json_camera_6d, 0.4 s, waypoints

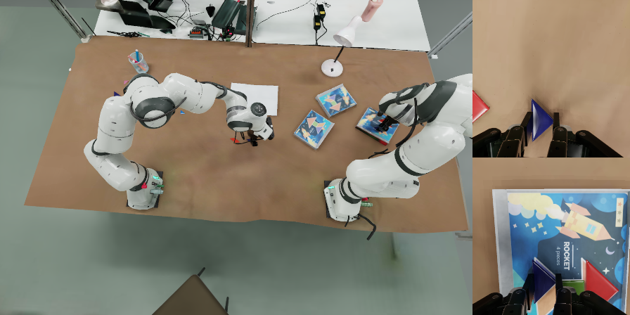R 830 -173 1240, 0 31 95, 58 -78 25, 27. L 93 -99 1246, 0 31 95, 13 94 -31, 28. Camera 1172, 0 -31 -95
{"right": {"position": [0.830, -0.173, 1.240], "rotation": [-0.815, -0.549, 0.184, 0.579, -0.775, 0.252], "gripper": 0.027}, "left": {"position": [0.093, -0.099, 1.246], "rotation": [0.991, -0.126, 0.040, 0.132, 0.942, -0.307], "gripper": 0.028}}

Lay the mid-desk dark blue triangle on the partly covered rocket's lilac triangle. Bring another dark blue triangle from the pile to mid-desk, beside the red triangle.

{"right": {"position": [0.829, -0.173, 1.241], "rotation": [-0.815, -0.549, 0.186, 0.579, -0.776, 0.250], "gripper": 0.000}, "left": {"position": [0.095, -0.100, 1.247], "rotation": [0.991, -0.126, 0.034, 0.131, 0.945, -0.301], "gripper": 0.039}}
